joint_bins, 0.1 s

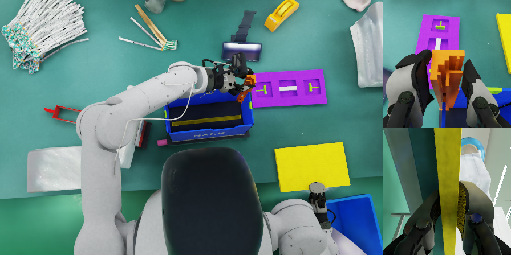R joints 54 80 -49 -59 -123 49 -77, 90 -478 7, 100 4 0, 0 0 100, 15. L joints 153 93 -129 -72 -18 -27 26, 455 -200 275, 6 -94 -34, -100 -7 3, 30. Camera 147 17 1279, 16 -1 -99, -6 -100 0

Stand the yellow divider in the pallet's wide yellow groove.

128 128 128 128 128 128 128 0 130 129 129 130 130 128 130 22
